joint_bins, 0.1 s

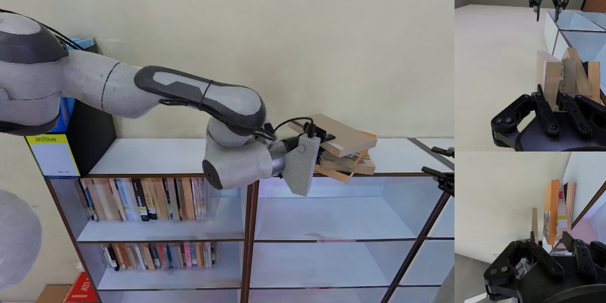R joints 38 -48 -108 -145 45 117 128, 371 -518 397, 75 66 1, 1 0 -100, 55. L joints -157 -70 105 -120 -157 144 138, 437 -283 413, 45 -89 -1, -3 0 -100, 24. Camera -135 0 715, 87 -2 -50, -2 -100 1

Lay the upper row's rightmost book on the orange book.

128 128 128 128 128 128 128 160 127 127 128 130 128 129 129 0
